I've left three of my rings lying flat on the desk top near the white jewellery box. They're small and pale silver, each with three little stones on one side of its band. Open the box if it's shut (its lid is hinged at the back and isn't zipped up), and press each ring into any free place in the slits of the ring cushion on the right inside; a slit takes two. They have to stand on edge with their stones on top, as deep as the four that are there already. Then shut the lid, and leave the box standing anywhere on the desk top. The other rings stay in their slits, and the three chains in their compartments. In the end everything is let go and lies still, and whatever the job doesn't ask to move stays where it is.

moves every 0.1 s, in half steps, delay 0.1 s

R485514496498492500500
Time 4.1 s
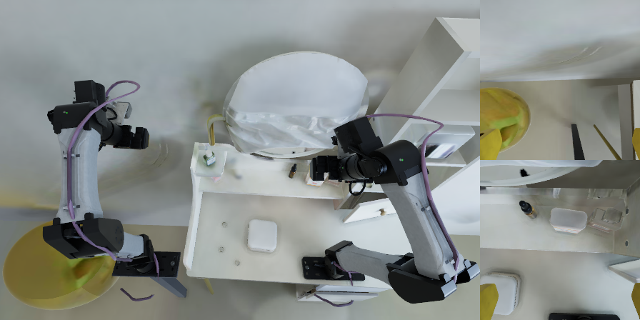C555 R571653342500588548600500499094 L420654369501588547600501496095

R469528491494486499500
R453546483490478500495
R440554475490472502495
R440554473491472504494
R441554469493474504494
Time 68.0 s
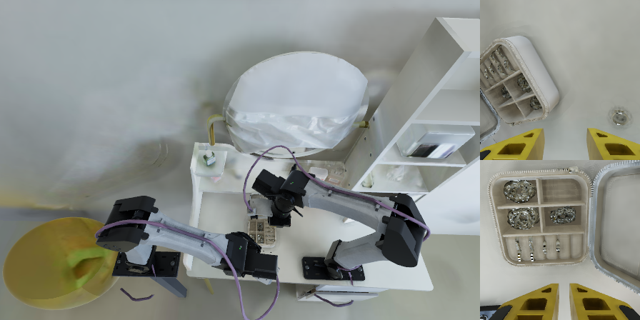C555 R536703326493600503509498600007 L513712301521591535453541422031

R563450464469524501505 L475510473453482495500
R556448458470524505505 L478508470453484493500
R550450459473522507500 L479508472455484494500
R539466466473522507500 L478512470451484493500
R528484471473520509500 L479516466447482492500
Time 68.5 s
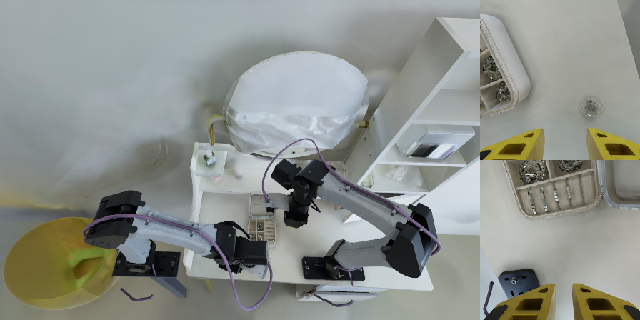C555 R548698322494599488526513596011 L507714299521596517462524411031

R513490478479516507500 L484512469455486494500
R506492482485508508500 L496514476466488496500
R502492483489504505500 L510514481476492494500
R501492485491502504500 L507520488480492495500
R501494485493502504500 L504524491483492498500
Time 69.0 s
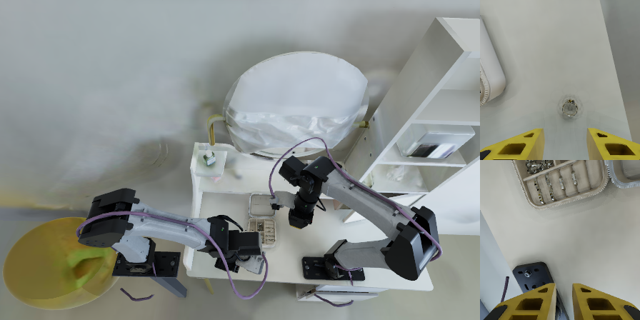C555 R550697321491598481533521592011 L504717297522598503469510405031

R501494487493502504500 L506522492485494497500
R501494487495502503500 L507522494485494497500
R501494487495502503500 L505526495485494499500
R503494487495502503500 L502526493486494501500
R503494489495504503500 L502520491488496501500
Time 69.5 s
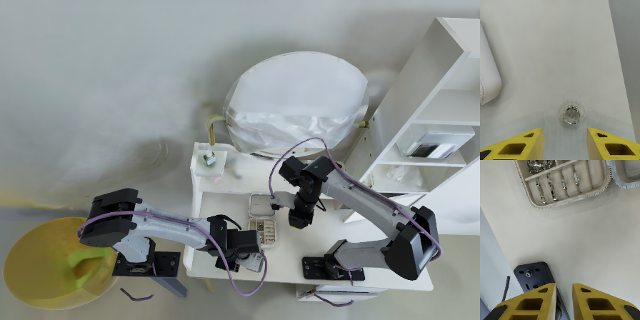C555 R550697320491598481532521592011 L505719298524597501472508404031

R503492489495504503500 L502514491488496501500
R502492489495502503500 L502510491488498501500
R502492489495502503500 L502510491488498501500
R502492489495502503500 L500510490488498503500
R502492489495502503500 L500510490488498503500
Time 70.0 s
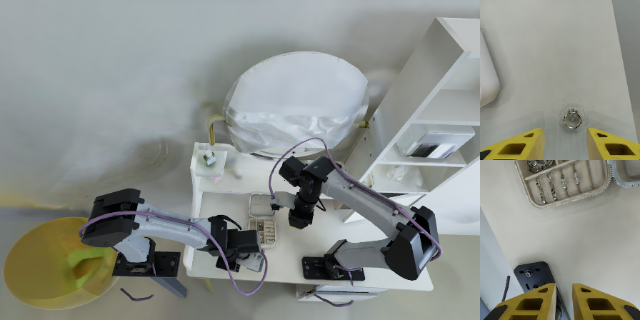C555 R550697320491598481532521592011 L505720298524597500472507404031

R502492489495502503500 L500510490488498503500
R502492489495502503500 L500510490488498503500
R501494494 L500510490488498503500
R499494496 L500510490488498503500
R500494498 L500506492490498502500
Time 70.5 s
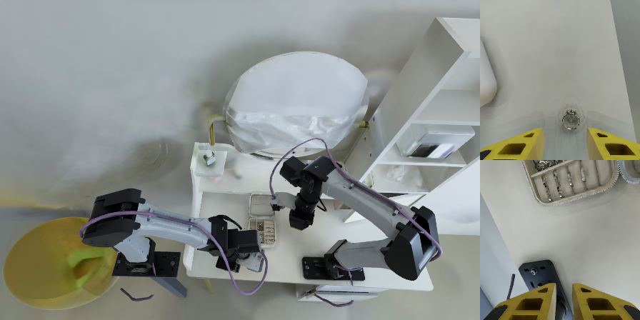C555 R551697319490597478533524591011 L505721297523597499472505404031

R500496500 L501502494494498499500
R500496500
R500496500
R500496500
R500496500
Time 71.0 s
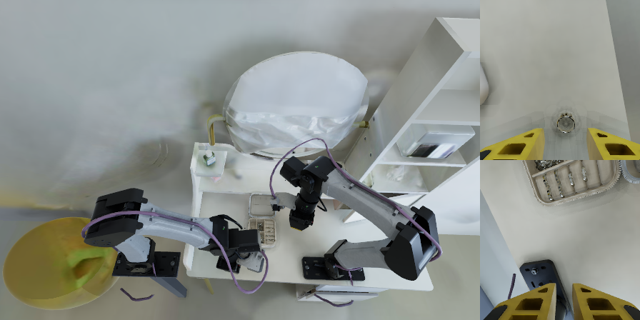C555 R551697319490597477533525591011 L505722296523597496473502404031

R500496500
R500496500
R500496500
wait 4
L500508502500506502500
L499516502501512504500
L499518502501514506500
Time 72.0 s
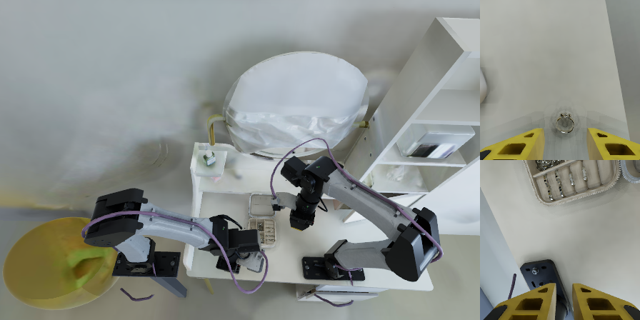C555 R551696319489597478533525591011 L505722296523597496473502404031

L496524501502512508500
L494526499500510510500
L496522499500508508500
L494522499500506508500
L494522501500506508500
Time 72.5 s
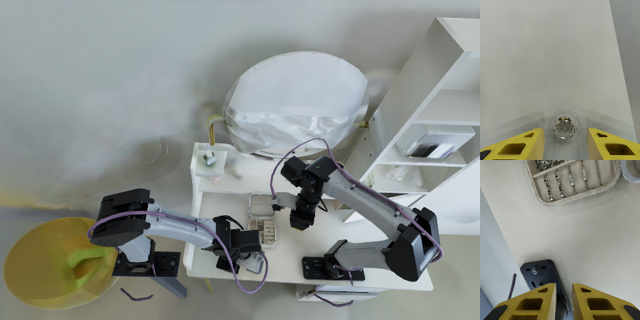C555 R551696319489597478533525591011 L504725297519598495470501405031

L494520501501504506500
L496516501501504506500
L496512501501504504500
L496510501501504504500
L496510501501504504500
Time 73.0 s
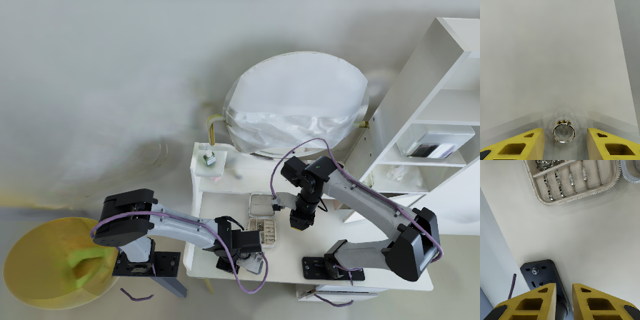C555 R551696319489597478533525591011 L504726297518598495469500405031

L496510501501504504500
L496510501501504504500
L496510501501504506500
L496510499501504506500
L496510501501504506500
L496508501501504504500
L496508501501504504500
L496508501501504504500
L496508501501504504500
L496508501501504504495
L496508501501504504495
L496508501501504504494
L497508503501502504494
L497508503501500504494
L495508503503500505494
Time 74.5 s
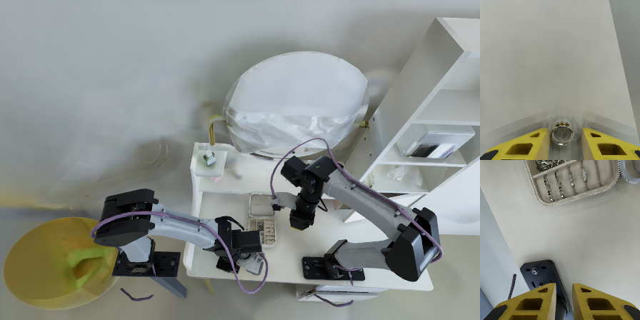C555 R551696319489597478533525591011 L504726296518598494468500405022

L494508501503500505494
L494508501503500505494
L496508501503500503494
L497508503503500503494
L497508503503500503495
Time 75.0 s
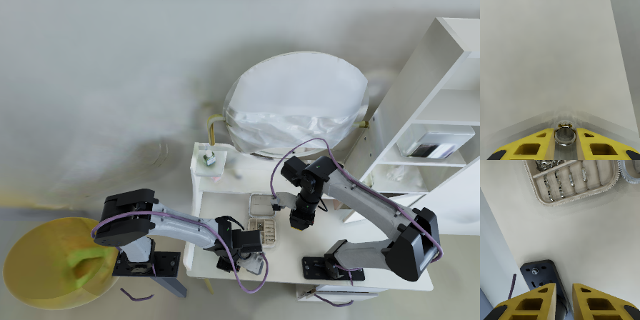C555 R551696319489597478533525591011 L504726296518598494468500405015

L494508501503500505495
L495484503507496504507
L497460505511490503500
L512450514520478499500
L528440522529468493500
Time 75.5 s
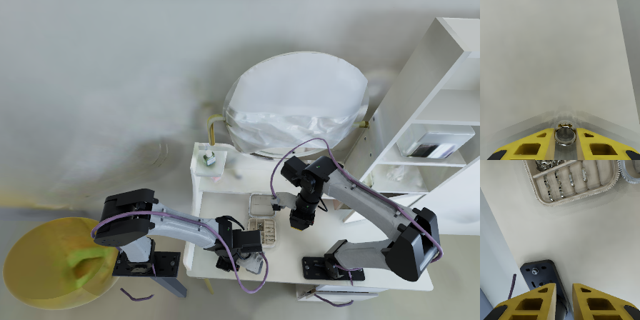C555 R551696319489597478533525591011 L504725297516599496470501405015

L542446529536460485500
L546454538537454483500
L547462542538452478500
L552466543538450478500
L553468539537450475500
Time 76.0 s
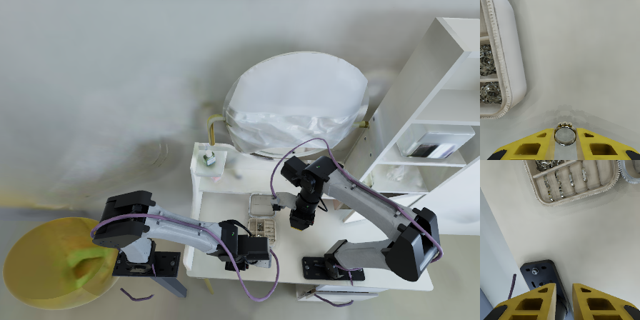C555 R551696319489597478533525591011 L510719301521596517490520402015

L557466538536452471500
L556458536537452464500
L559454533536452462500
L560448529535454459500
L560446527534454455500
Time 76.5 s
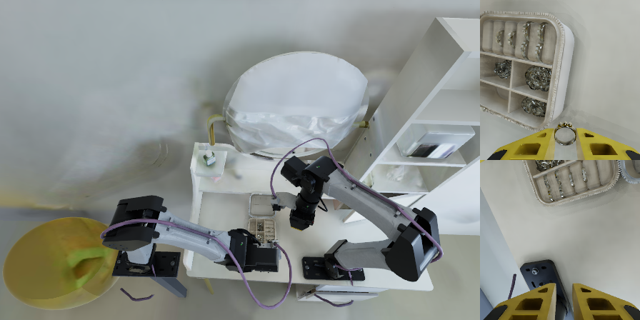C555 R551696319489597478533525591011 L518716306526588541517537409015

L556444526534456453500
L553442522533456451500
L552438518530458447500
L551436514530460445500
L548432511529462443500
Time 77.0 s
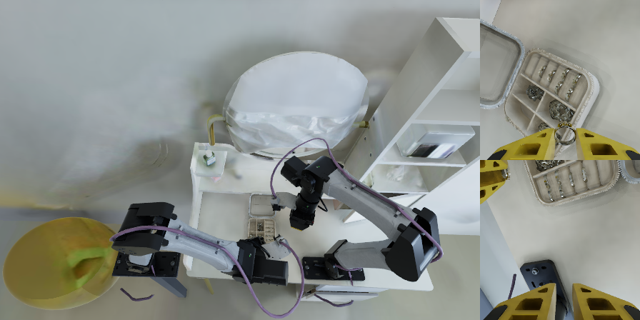C555 R551696319489597478533525591011 L526710308532573560545544422015

L547432507529462441500
L542430504529464441500
L540430503527466440500
L535434500524466439500
L532436496524468437500
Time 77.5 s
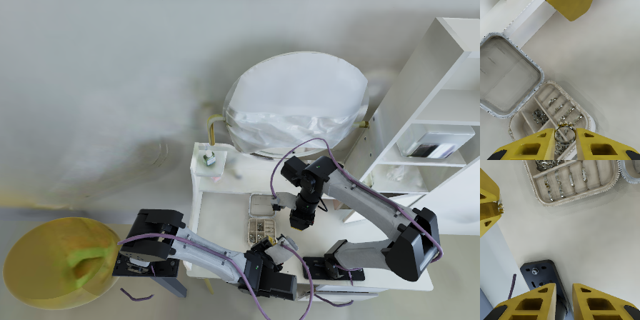C555 R551696319489597478533525591011 L533703308538554575569537438015

L527452493519468436500
L523466492513470435500
R491494496490504502500 L516494496503470436500
R480488493481506505500 L512516497496472433500
R468480487467510508500 L508510498496480450500
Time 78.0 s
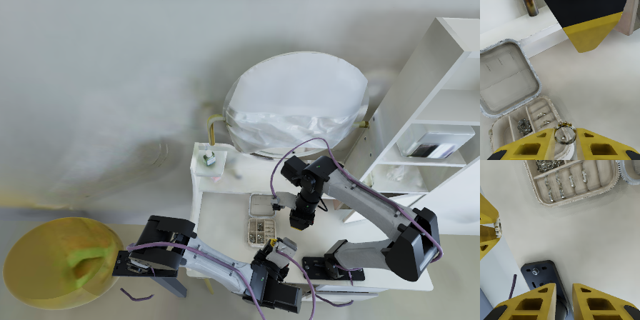C555 R550695319488597477533526591011 L538702307539539583587515452015

R460480481457514508500 L501502498500486465500
R461490468456514507500 L501488498505492478500
R464498461462512505500 L500482498506494484500
R472502460470510503500 L498484499508496490500
R478508462478508501500 L496486499508496492500
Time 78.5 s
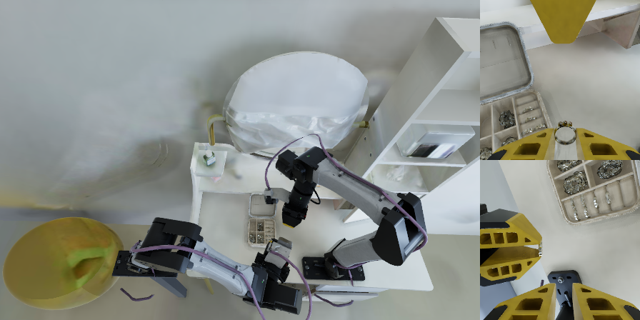C555 R543693318480590461536544582011 L539704307540537584590499457015

R485514464483506498500 L496486499509496494500
R492520467487504497500 L494486499509496494500
R493520471491504496500 L494486499509496494500
R494518475493504498500 L494486499511496493500
R492518475495504497500 L494486499511496495500
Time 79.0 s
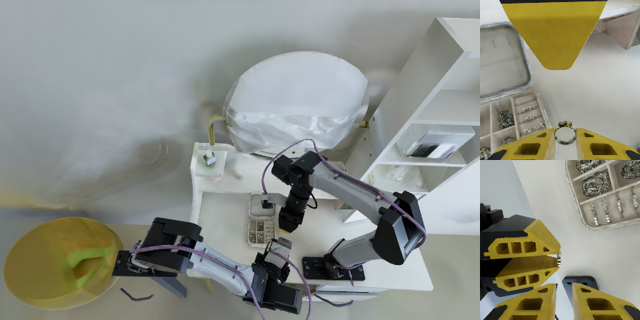C555 R541695313479587456538549579011 L539704307540536584590498457015

R495516479 L494486499509496496500
R498512482 L496486499509496496500
R499508486 L496486499509496496500
R499506488 L496486499509496496500
R501506487 L496486499509496496500
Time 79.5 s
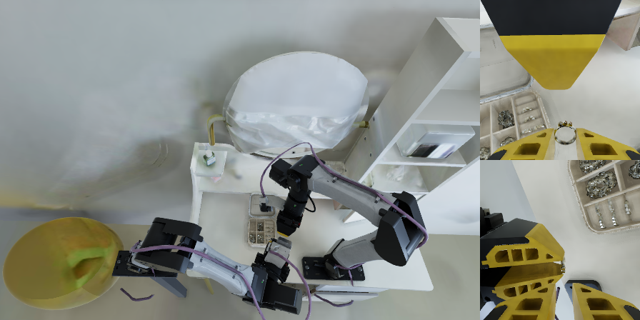C555 R539696312479587456539549578011 L539704307540536584591497458015

R501504487 L498486499509498496500
R503506487 L498486499509498496500
R503506487 L496486499509498496500
R503504487 L496486499510498498500
R503504487 L494486499510498498500
R503504487 L494486499510496498500
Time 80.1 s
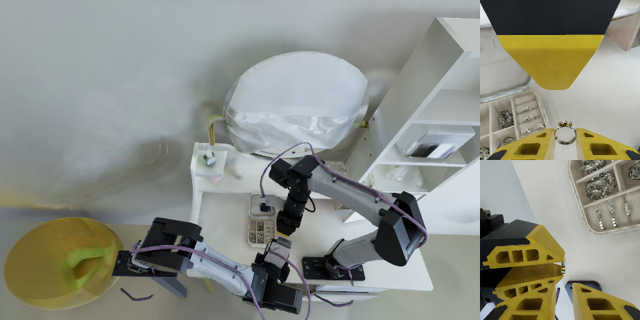C555 R539696312479587456539549578011 L539704307540536584591497458015

R503506487 L494486499510498498500
R503506487 L496486499510498498500
R502504489 L496486499510498498500
R502502491 L496486499510498498500
R502504491 L496486499510498498500
R502504491 L496486499510498498500
R502504491 L494486499510496498500
R502504491 L494486499510498498500
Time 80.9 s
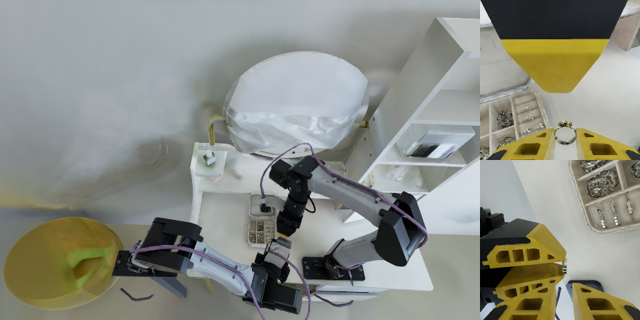C555 R540696311479587456539549578011 L539704307540536584591497458015

R502504491 L496488499510498498500
R501502494 L496488499508498498500
R499500496 L496490499508498498500
L495490497508498498500
L495490497508498498500
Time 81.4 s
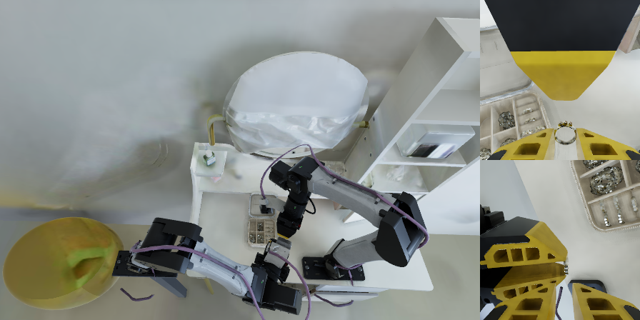C555 R540697310479587455539550577011 L539704307540535585591497458015

L496490499508498498500
L498490499506498499500
L496490499506498499500
L496492499506498499500
L498490499506498499500
L498490499506498499500
L498490499505498497500
R499510496 L500492500504498499500
R499516494 L500494500502500500500
R500520492 L502496500
R499518494500500498500 L502496500
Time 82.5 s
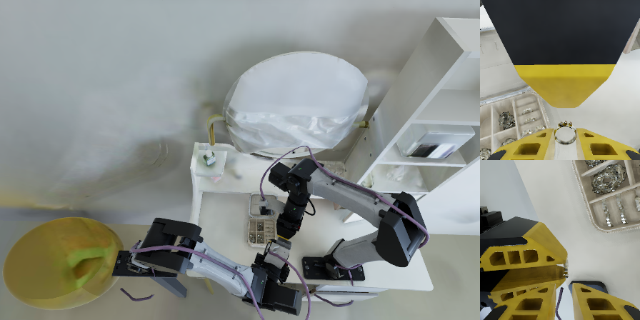C555 R540698309480587454539550577011 L538704307540534585591497458015

R497518495
R495514497
R495516497 L500496498
R495514497502502501500 L500496498
R497512497
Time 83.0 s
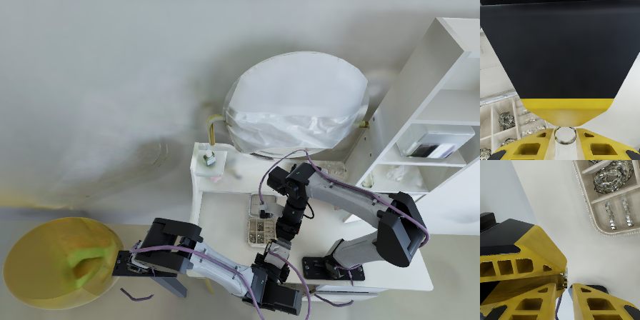C555 R539701308481587454540550577011 L539704307540534585591497458015

R498508499
R498504500502500500495 L500496498
R498502500502500500495
R500502500500500500495
hold
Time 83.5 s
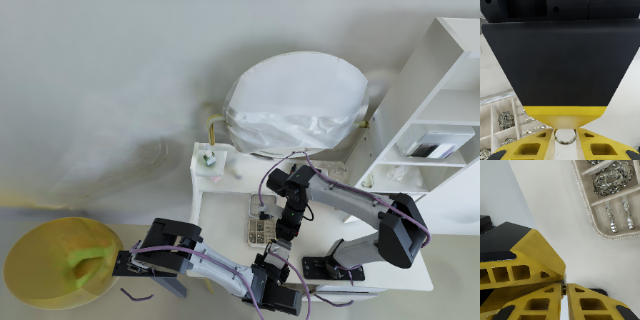C555 R539702308480587455540549578004 L539704307541534585591497458015

hold
hold
L499496502
L499496502
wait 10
L500498500500500500514
hold
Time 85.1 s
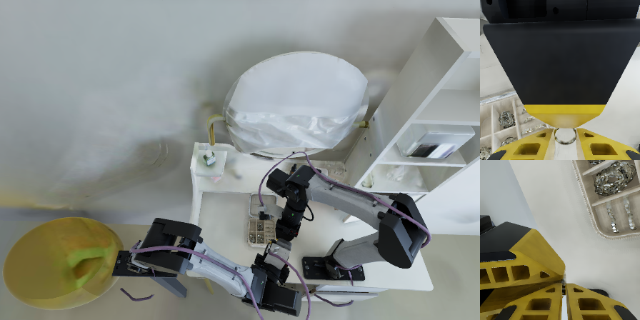C555 R539702307480587455540549577003 L538704306541534585590498457017

L500500500500500500512
hold
L501504498
L501506496
L503506495
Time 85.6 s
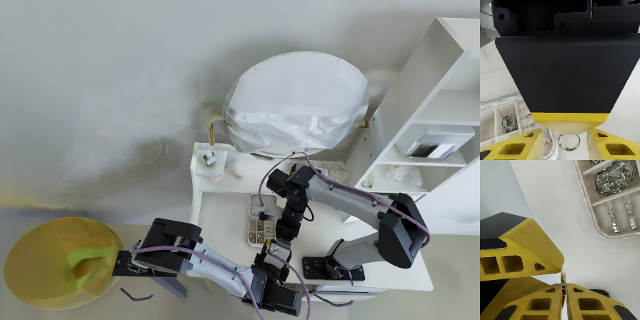C555 R539702307480587455540550577003 L538703307540532586591498458031

L503508495
L501508498
L501508498
L496500483494502501500
L489492470494502501500
L476482450494506508500
L468474436493510512500
R500502508506496501500 L448482437492510518500
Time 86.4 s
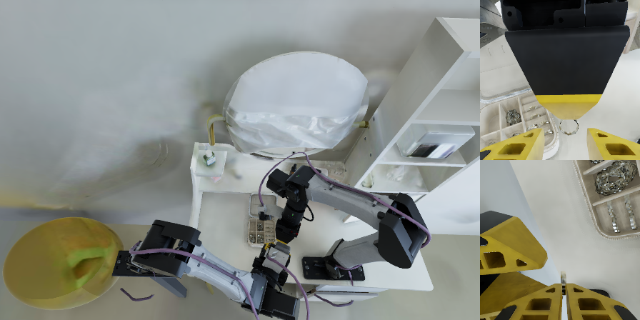C555 R539702307480587455540550577003 L536702303541532585590501457031

R499504515512492499500 L429490445493508520500
R499508521518488500500 L417496454493506520500
R497510532524484498500 L408500461493506522500
R495510540531480499500 L399504467496504526500
R496512544534478498500 L394506472496502528500
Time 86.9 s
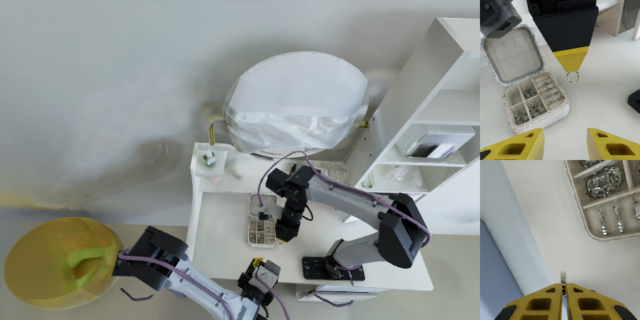C555 R539703309482590460537544582002 L525700291545534582586510449031

R495512548536476497500 L392500481498500527500
R496512550536476495500 L388492488501498529500
R494508553538478497500 L386486495505498528500
R491508556538478497500 L386474503508496525500
R491506556538478495500 L385468509512496526500
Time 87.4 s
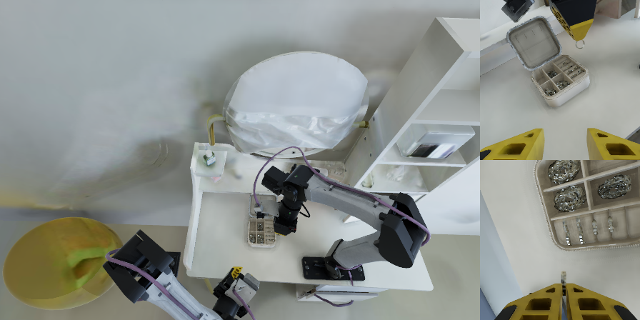C555 R539704317487596476526527593002 L509698284547535581580522444031

R490502554538478495500 L390462514514494523500
R490502544530484497500 L414470519511490520500
R487508548532482496500 L437480521506488517500
R482510552534482496500 L456488523503486514500
R481512550534482496500 L466494521501486512500
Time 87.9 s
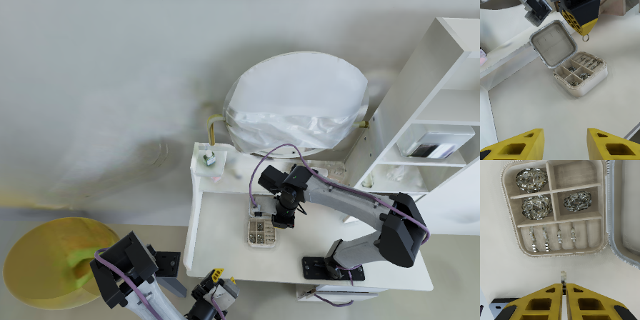C555 R538705324491599492516509598002 L497694283548532582576531443031

R481518540526486496500 L469494518499488513500
R482522529518490498500 L471496517499488513500
R484526520512492497500 L471496515499488513500
R486526512508492498500 L471496515499490513500
R492528508505494497500 L471496515499490513500
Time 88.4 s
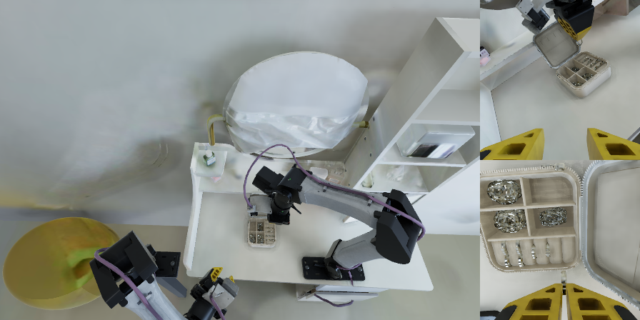C555 R535707329492600502509498600002 L497693283548532582577531444031

R493528506505494497500 L473496515499490513500
R493528506505494497500 L473498515499488513500
R493526504505494497500 L473498515499488513500
R495520503503496497500 L473498515499490513500
R499516504 L473498515501490512500
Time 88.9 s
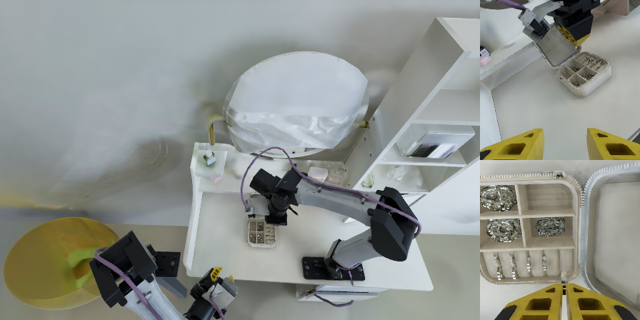C555 R533710330493600503507497600002 L497693283547532582577531444031

R501512504 L473498515501490512500
R502512501 L473498515501490512500
R502512501 L473498515501490512500
R502512501 L473498515501490512500
R502512501 L477498514501490512500
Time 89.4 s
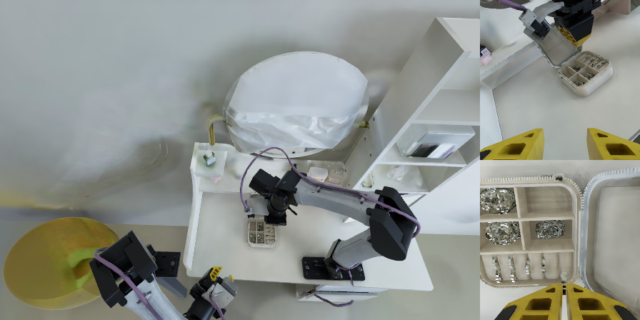C555 R533711330492600504506497600002 L496693284546532583577532445031

R502512501 L482498511500492508500
R502510501 L487496507499496506500
R500508502 L491496504
R500504502 L493494506
L495496503
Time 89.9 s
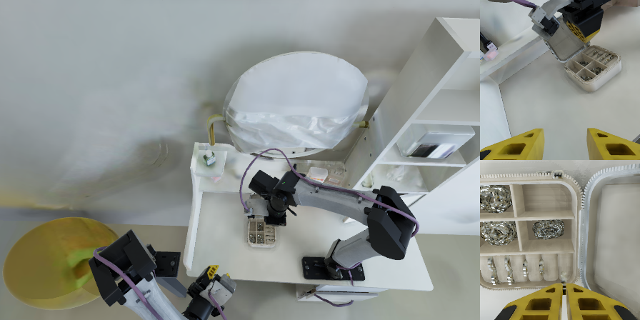C555 R533712330493600504506496600002 L494693285543534584578533446031

L495498503
L495498503
L495498503
L495498503
L495496503
L497496503
L497496503
L497496503
L497496503
L497496503
R499510496497500497500 L497496503
R498520492497498495500 L497496503
R498518492497498495500 L497498503
R501516496497500495500 L497498503
R502514500497502495500 L497498503
